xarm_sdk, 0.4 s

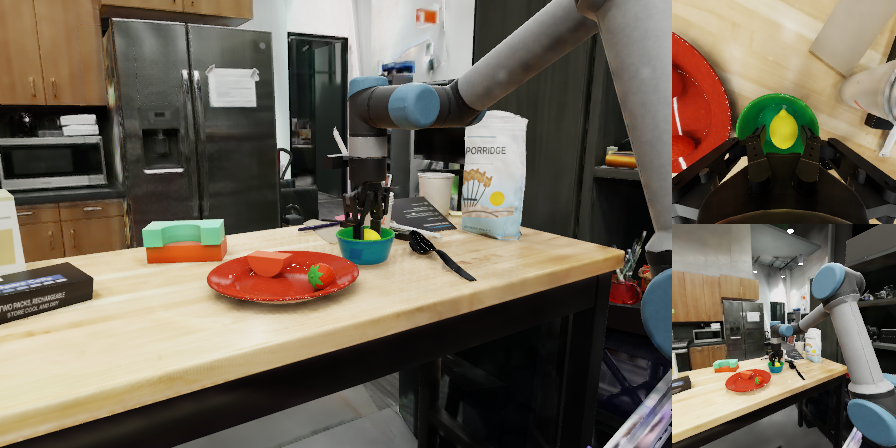R 613 34 53, 0 1 -100, 17 -99 -1, 53. Camera -35 723 292, 71 -66 -23, -68 -73 -1
arm.set_servo_cartesian([613.5, 34.1, 53.2, -179.6, 0.1, 9.6])
arm.set_gripper_position(528)

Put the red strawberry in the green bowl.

arm.set_servo_cartesian([614.2, 34.4, 88.8, -179.7, 0.0, 9.6])
arm.set_gripper_position(529)
